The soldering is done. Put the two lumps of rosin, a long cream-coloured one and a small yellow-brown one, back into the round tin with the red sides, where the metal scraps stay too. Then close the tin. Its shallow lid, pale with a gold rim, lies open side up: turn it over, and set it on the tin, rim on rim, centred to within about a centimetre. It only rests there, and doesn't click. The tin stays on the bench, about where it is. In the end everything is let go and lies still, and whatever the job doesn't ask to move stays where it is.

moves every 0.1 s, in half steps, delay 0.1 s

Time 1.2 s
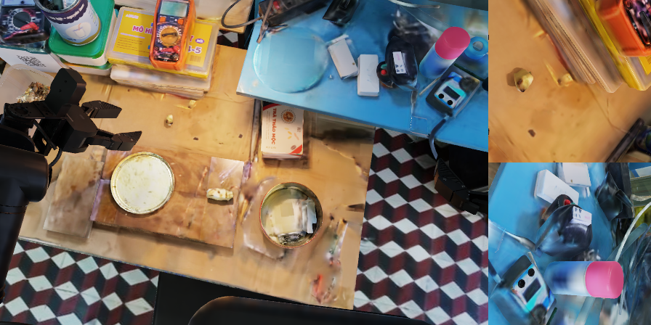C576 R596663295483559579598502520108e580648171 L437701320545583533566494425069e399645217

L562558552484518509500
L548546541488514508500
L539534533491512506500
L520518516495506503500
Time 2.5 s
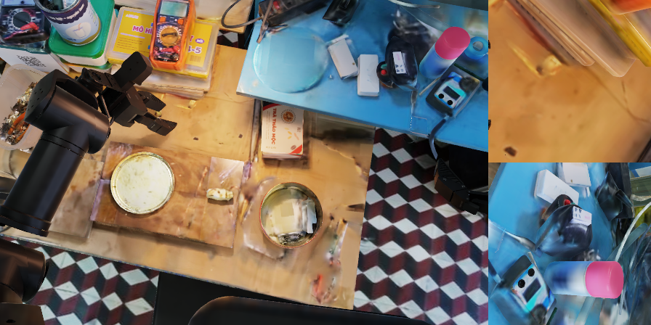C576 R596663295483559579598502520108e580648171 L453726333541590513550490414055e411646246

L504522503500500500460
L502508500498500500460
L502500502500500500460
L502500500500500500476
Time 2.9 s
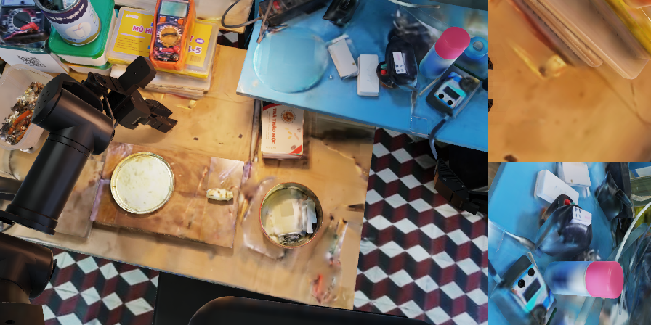C576 R596663295483559579598502520108e580648171 L454731333541590513550490414017e413647247

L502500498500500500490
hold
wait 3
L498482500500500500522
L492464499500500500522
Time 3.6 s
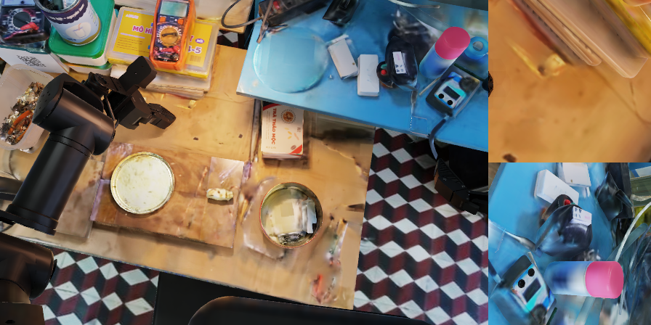C576 R596663295483559579598502520108e580648171 L454730333541590513550489414002e413646246

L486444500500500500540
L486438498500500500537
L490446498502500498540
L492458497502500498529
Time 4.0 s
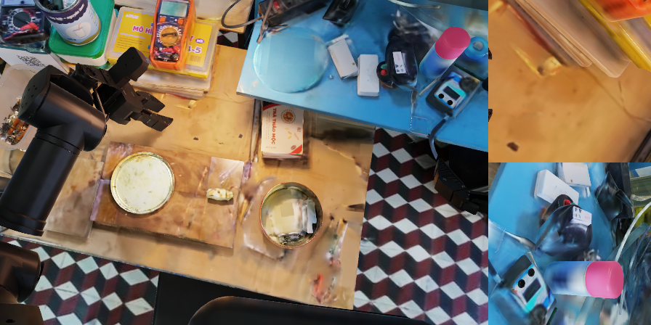C576 R596663295483559579598502520108e580648171 L452720333541590513551489414045e409645245

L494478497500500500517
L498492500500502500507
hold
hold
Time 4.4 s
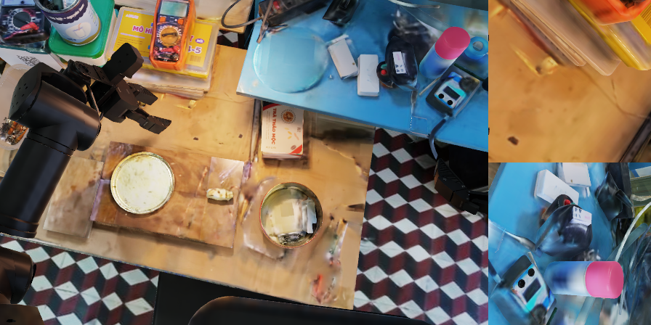C576 R596663295483559579598502520108e580648171 L451716332541590513550490414068e407644244

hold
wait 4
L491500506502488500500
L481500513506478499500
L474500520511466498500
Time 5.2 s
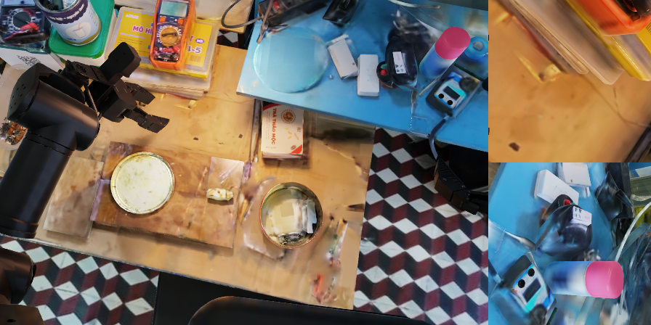C576 R596663295483559579598502520108e580648171 L449716333540590517555491417068e407645243

L465500524513458498500
L459500525513452496500
L457500525515450497500
L459500523513454496500
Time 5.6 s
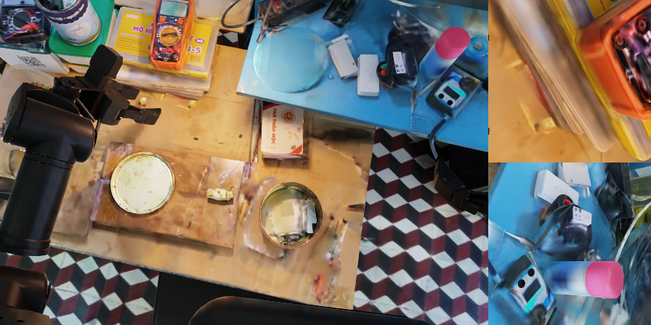C576 R596663295483559579598502520108e580648171 L442716339533587536578497437068e412650235

L464498522511460498500
L468498519509468497500
L478498512509474497500
L485500505504484499500
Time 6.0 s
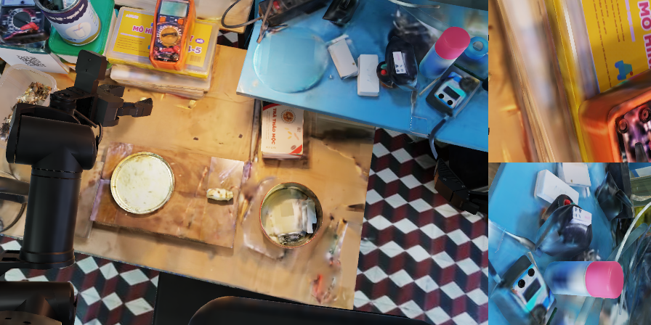C576 R596663295483559579598502520108e580648171 L436716343524584549590499457068e420655230

hold
hold
hold
hold
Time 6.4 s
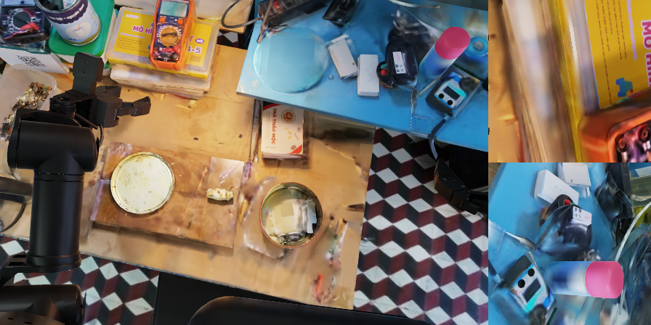C576 R596663295483559579598502520108e580648171 L434717344521583552593500463068e423657229

L503518505500498500492
L507540507500494502492
L509556508498496500487
L510558510498500500491
L504548511500500500491
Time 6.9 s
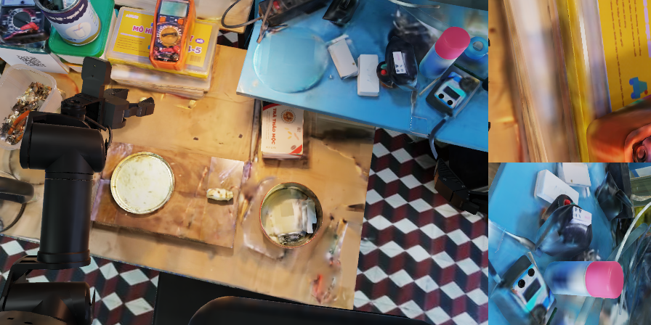C576 R596663295483559579598502520108e580648171 L435724346519583553594500466058e426657230

L507540507500500500494
L504524503498500500460e488496508
L502510500498500500460e483494505
L496502501500500502460
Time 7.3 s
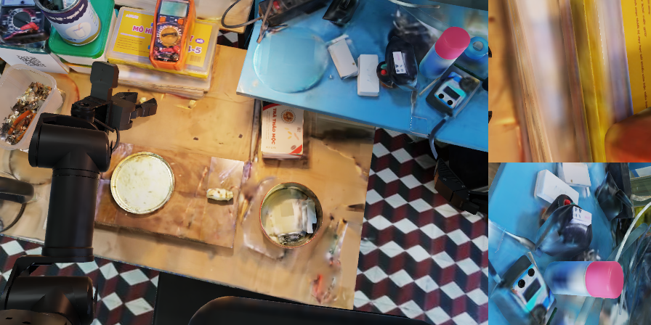C576 R596663295483559579598502520108e580648171 L436730347520583553594499466042e427657232

L500504500500500500476
L500504498500500500480
L501504496498500500481
L501506496498500500481
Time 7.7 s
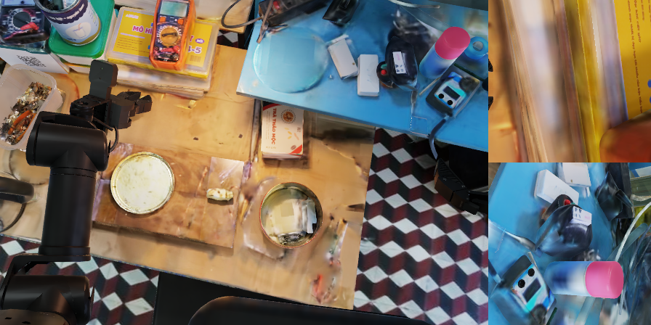C576 R596663295483559579598502520108e580648171 L436730348519582553594500466020e426657233

L501506496
L501506496
L501506496
L501506496
L501506494
L501506494
L510484488
L522462479
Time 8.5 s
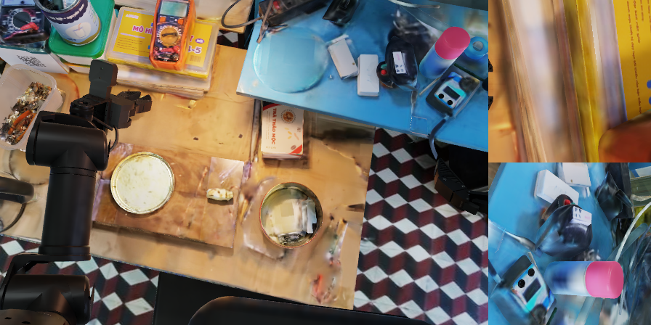C576 R596663295483559579598502520108e580648171 L436729347519583553594500466019e426657232

L535436476502502500483
L541418475502502500483
L548418468502500500483
L553422467
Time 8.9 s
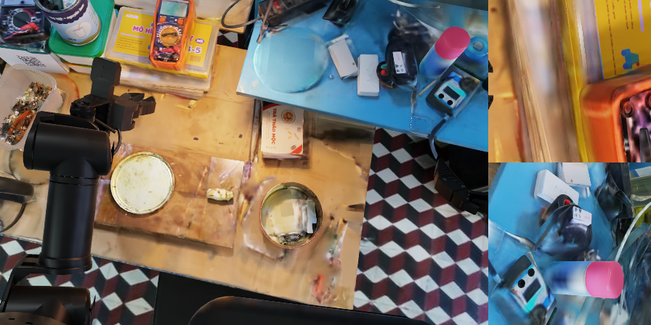C576 R596663295483559579598502520108e580648171 L441720342519584552594500466018e426658228

L572448450502512498490e491502468
L586466438502524498490e478498462
L593490423500528502490
L599498422500528500490
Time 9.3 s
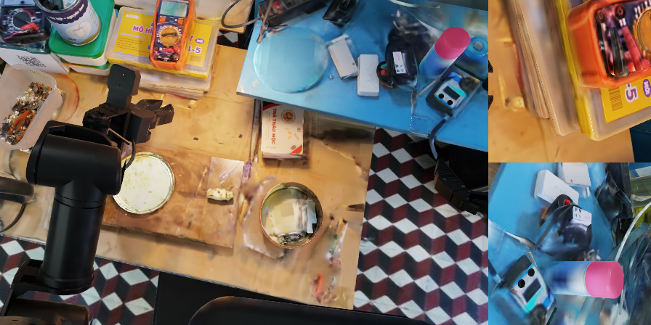C576 R596663295483559579598502520108e580648171 L454708333523583551591500459018e425658222

L600504418500528500490
L597502420502526500490
L599502420500526500490
L599502420500528500490
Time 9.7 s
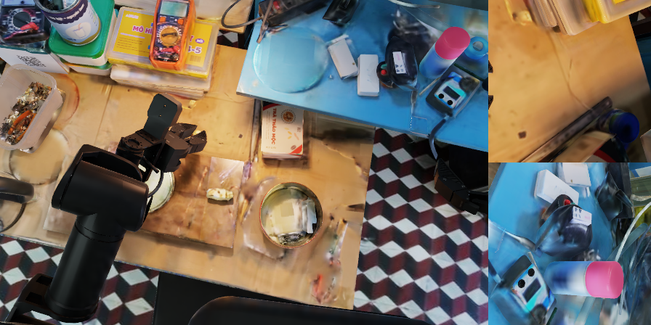C576 R596663295483559579598502520108e580648171 L476709315533583545581500441018e424658213

L597502422500528500490
L599502420500528500490
L602500418500528500490
L600500418500528498490
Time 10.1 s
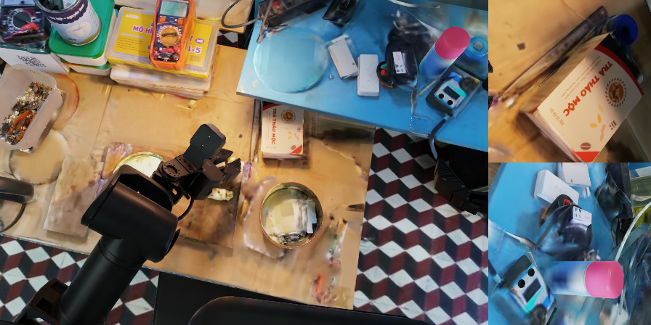C576 R596663295483559579598502520108e580648171 L496709299541583538568500427018e424658211

L599500420500528498490
L599500422502526500490
L594500427502524500490
L589500430500524498490
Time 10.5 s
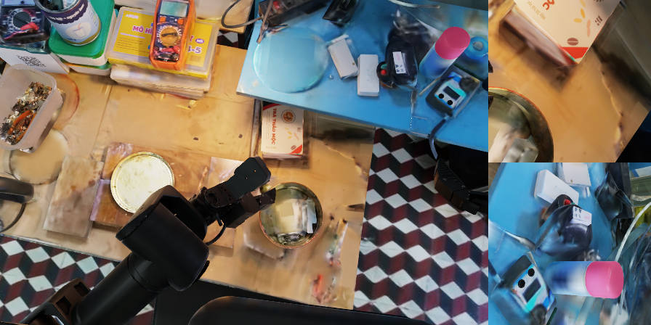C576 R596663295483559579598502520108e580648171 L516710283547583530553501415018e426658211

L566502447500520500490
L550500460500514500490
L526500480500506500490
L509500494
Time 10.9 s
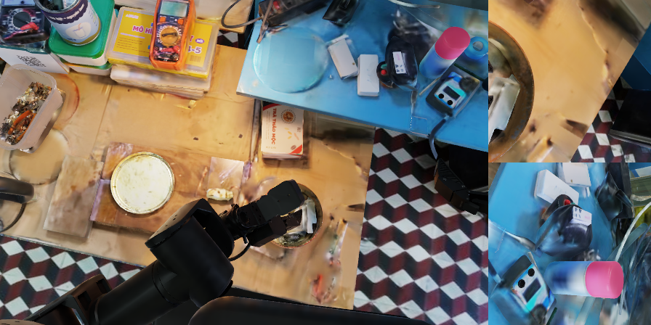C576 R596663295483559579598502520108e580648171 L528710273551583524543500410018e430659214

hold
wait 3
L500524500
L500548498
L497566493
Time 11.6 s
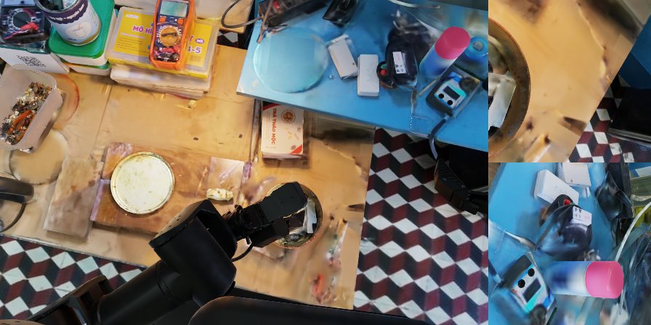C576 R596663295483559579598502520108e580648171 L529711273551582525543501409018e430659213

L497568493
L497562495
L497552495
L498528498500500502514
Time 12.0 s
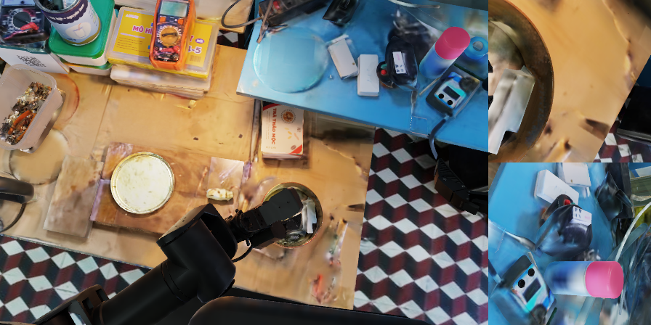C576 R596663295483559579598502520108e580648171 L529725273551582524542501409018e430659210

L498512498500500500509
L502502498500500500507
L498502498e495500507
Le495500507
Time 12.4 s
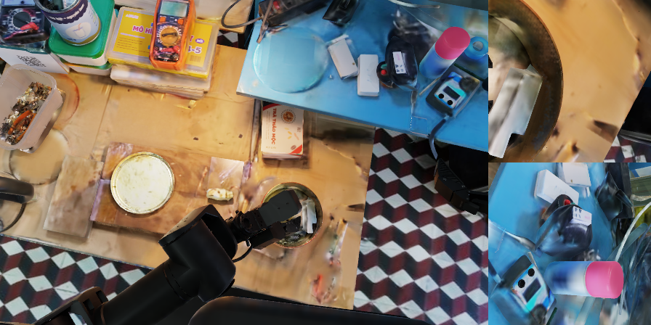C576 R596663295483559579598502520108e580648171 L529727272551583524543500410026e430659210

hold
hold
hold
R474510497501492496495 L500474500
R448522495499484494495 L500450500
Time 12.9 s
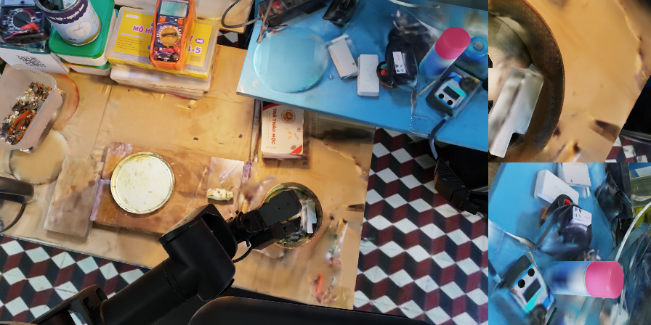C576 R595663295482558579598501521108e580648170 L529727272550583524543500410026e430659211

R411540486497472491487 L499424506
R389546485498466487489e543458453 L491414506
R378558481494462487483e559456466 L462430522501516508500
R372560477494460487488 L436452531499532516500
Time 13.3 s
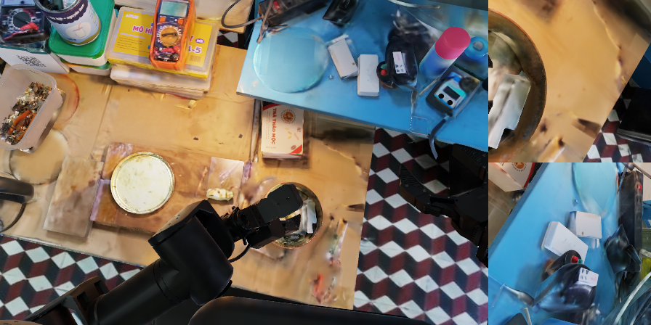C576 R578670294473560575592494539095e584642163 L526714272549584522541500409026e427658216

R373556482496460487483 L409474555502538523508
R372556479496460487488 L401488556500540524508
R373552482497460485484 L390498560500540524510
R371550483498460486489 L390502560502542525506
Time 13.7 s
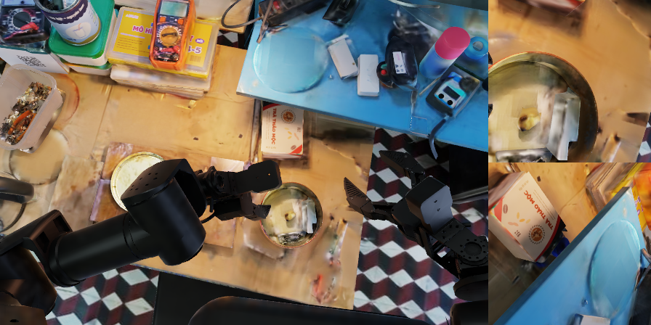C576 R556679291462565566579487559079e594638164 L511709279542590509517501402032e414651238

R373550486498460486493 L388508558499542526505
R375552484496460487500 L389510554499542526500
R376548486498460486500 L387516555499540526500
R376546486500462486500 L387520553497540526500
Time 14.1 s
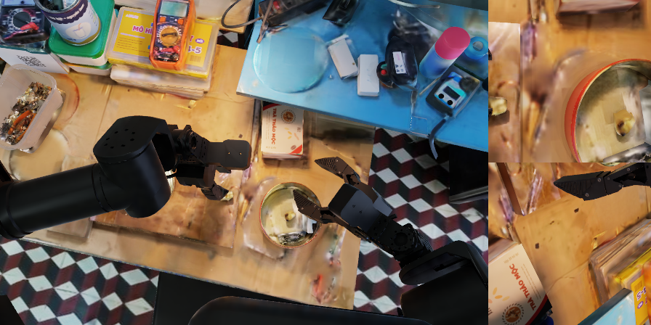C576 R528691288451571551556480581069e601643181 L486711290525597496482500402038e401632255

R375548486498460486500 L387522553497538526495
R374548488498460486500 L387524551499538526495e491474515
R383540494500464488500 L399524545498536524494e498486510
R390538491500466488500 L408524539496532522500
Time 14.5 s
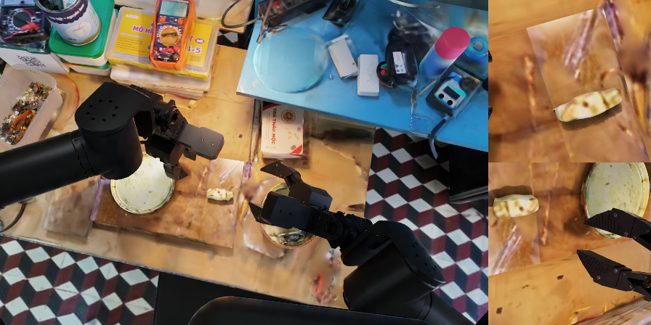C576 R507700285448576538533477592069e598648199 L467714299507599491457495410035e397623260

R414532493500474490500 L427518536497524516500
R432524496501480492500 L443512526498518512500
R465512500501490496500 L469506513499510508500
R486502500 L489502504
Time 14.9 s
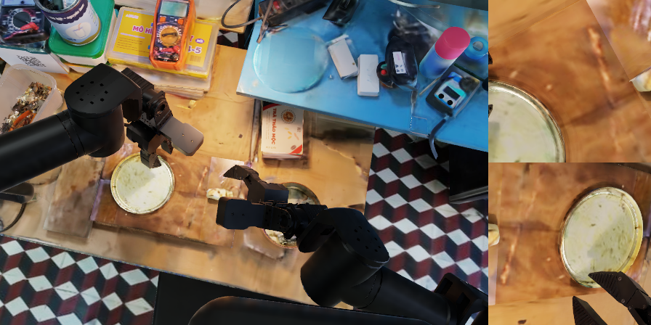C576 R489707283447580527512476596069e589652213 L451718306493599489441487420032e398621262

hold
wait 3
R495522503500500500492
R489544506500500500492
R488558508500500500487
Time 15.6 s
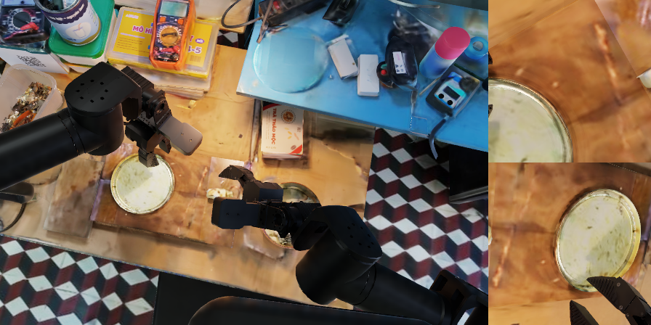C576 R487710284447580527511475596065e587653214 L450718306492599489441486421032e398621263

R486558508500500500491
R491552506498500498490
R491542505498500500493
R493522503500500500460
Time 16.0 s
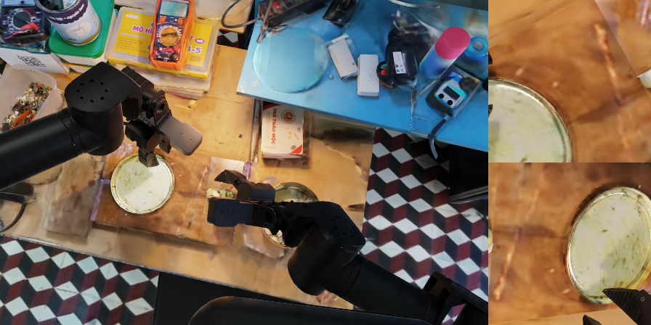C576 R484721285447580526511476596053e584654214 L450718306492599489441486421032e398621263

R500508502500502500460
R500500502500500500460
R502502500500500500475
R502502498500500500475
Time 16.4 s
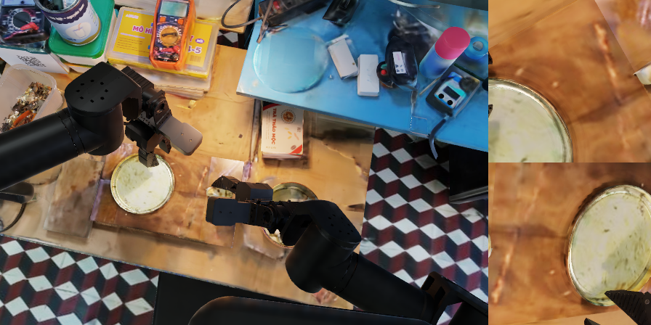C576 R483722285446580526511476596026e583654214 L450718306492599489441486421032e398621263

R502504498500500500475
R502504498
R504504499
R504502499
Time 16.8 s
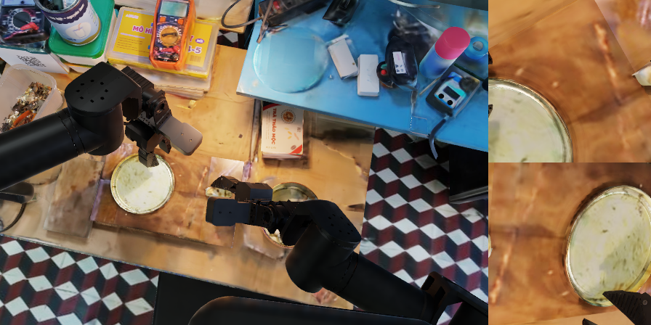C576 R483722285446580526511475596026e583654214 L450718306492599489441486421032e398621263

R504502499
R504502499
R504504499
R504504499
R502502498
R502502498
R502502498
R502502498
R504502499
R502502500
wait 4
R506480499
R513456498
R516428499
R520414501
R541424499509490495490
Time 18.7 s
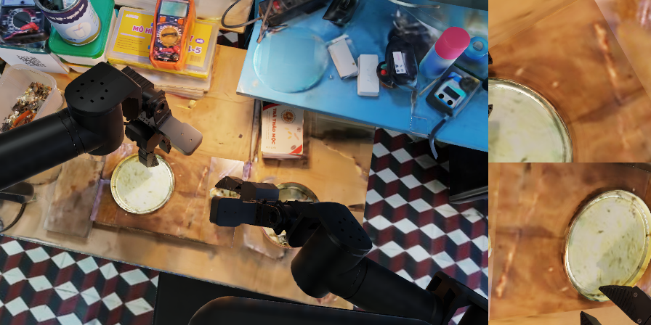C576 R487714284447581525511477597026e587652214 L450718306492599489441486421032e398621263

R558440496512480488490
R585474489516470476490
R600490487521464473490
R602504483519464473490
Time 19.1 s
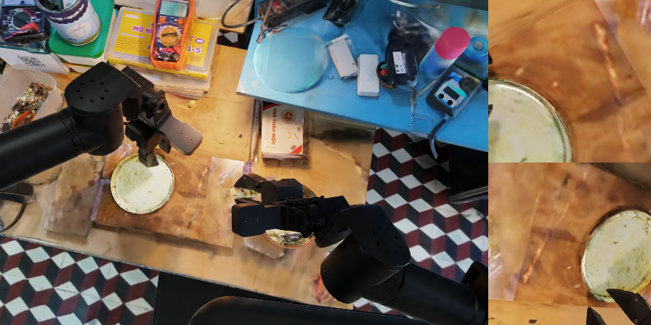C576 R498705283451584525497470595026e598647217 L450718306492599489441486421032e398621263

R594504484519466475490
R571502486514472480490
R557502488511480484490
R527496497507488493490
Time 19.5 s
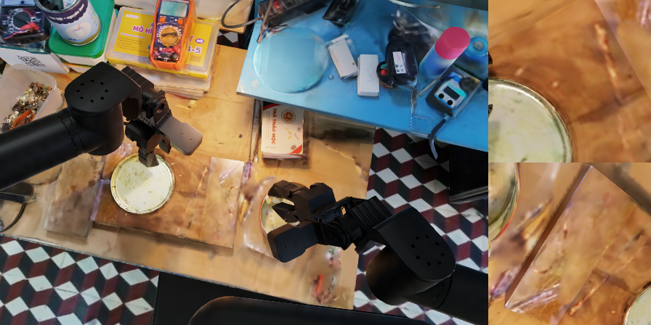C576 R517706279461589524469462587026e614635217 L450718306492599489441486421032e398621263

R507496497
R496494501
R496496501
R496496501
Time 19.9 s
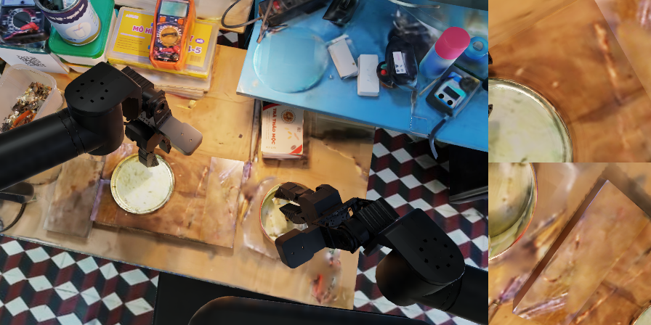C576 R521707278463589525463461585026e617632217 L450718306492599489441486421032e398621263

R496496499
R496496499
R498496500
R498496502
hold
R496498499
R496498499
R496498499
R496496501
R498496502
R498498500
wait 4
R500516502 L500512500
R499532504 L500522500
R502548502 L498524498
R498550500 L496520497
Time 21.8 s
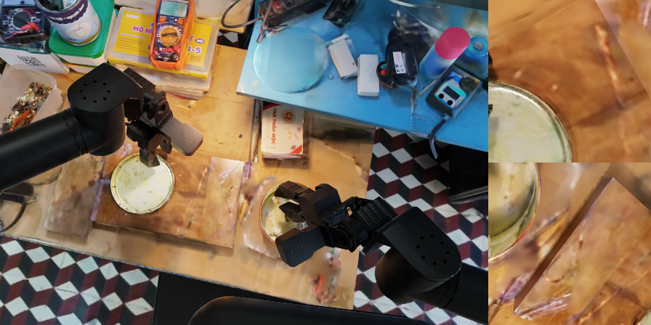C576 R521710280462589526463460584026e617633217 L450721306492599489441486421032e399622263

R499552496 L498518498
R499552496 L498516498
R499544496 L500516498
R499534496 L500516500
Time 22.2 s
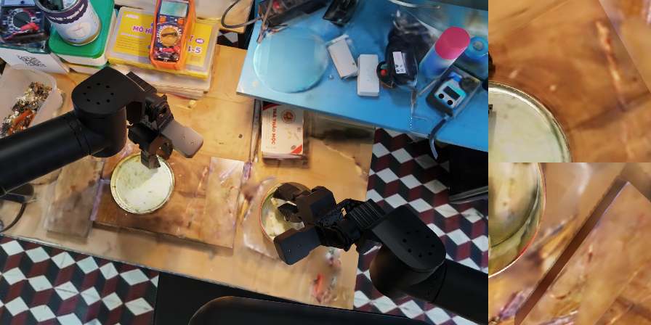C576 R521720280463589526463460584026e614635216 L450724306492599489441486421032e400623263

R497520495498500500514 L500516498
R497510495498500500509 L498516498
R496504497500500500507 L498510498
R498502498 L498504498
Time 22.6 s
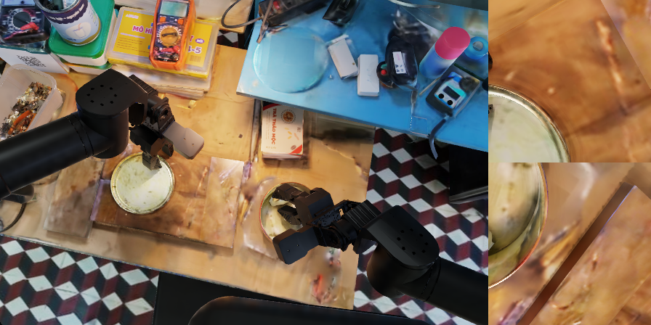C576 R521723280463589526463460584033e613636216 L450726306492599489441486421032e401624263

R499502496
R498502498
hold
hold
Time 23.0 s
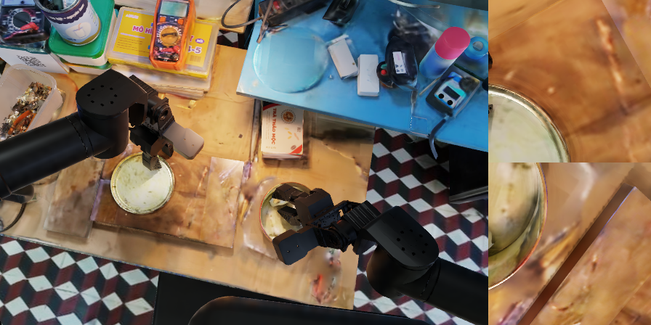C576 R521723280463589526463460584033e613636216 L450727306491599489441486421032e401624263

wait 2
L500506500
L500508500
L500508500
L500508500
L498508500
L498508498
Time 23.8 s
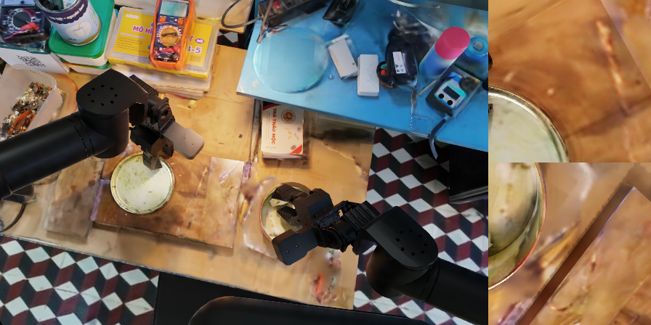C576 R521723280463589526463461584033e613636216 L450727306492599489441486421031e401624263

L498508498
L498508498
L498508498
L498508498
R500486500 L498498498500498500491
R500472500 L498490498500498500491
R500452500 L498492498500500500471
R504442503 L502494500500500500475
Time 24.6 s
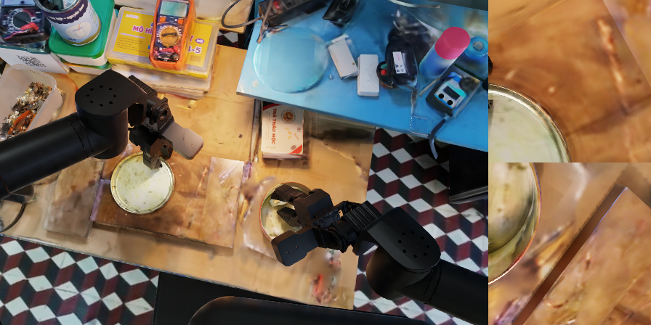C576 R520720279463589525463461584033e614636216 L450726306492599489441486420020e401624263

R502440500503504505500 L502496500500500500485
R502444500503506509500 L502496502500500500492
R503456494501514518500 L513472498500500500492
R503460496503520527500 L523450494500500500492
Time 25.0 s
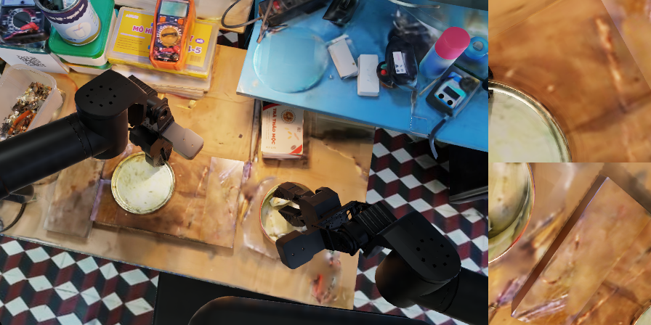C576 R520709279459587528469458585033e617633213 L450725306491599488441485420009e400623263

R508466489503522529506 L542434493510502492492
R506466489501520529506 L548428490517502485492
R506468487501520527507 L551432487528504470492
R508466489503522527505 L555440485537506462492
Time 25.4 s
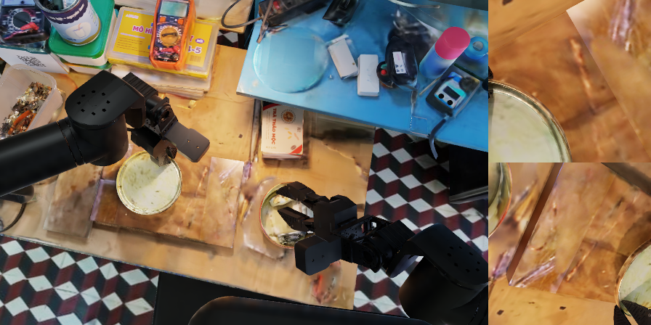C576 R520701278447576537492452587038e623627205 L458713305499600498440498420009e394619260

R505468485501522529505 L551446476539506460492
R507468485501520529500 L557446476539506460492
R507468485501520527500 L553446475538506460492
R506470487501520527500 L555446475538506460492
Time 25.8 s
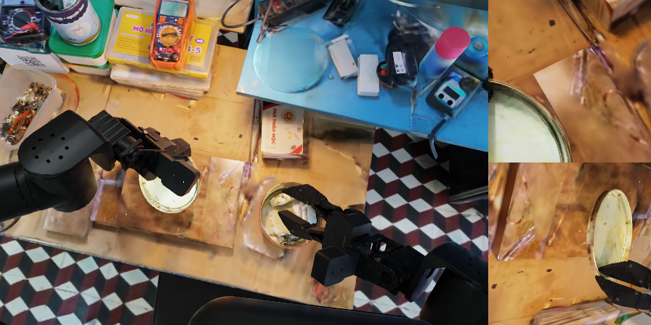C576 R521694276439563548516451585043e627621198 L469701302529592527443539428009e382611247

R502472486503520529500 L552448473537506462493
R506478487501522529500 L552450471538506460493
R508482487501522529500 L550452470538506460493
R506478489501520527500 L550454470535506462493
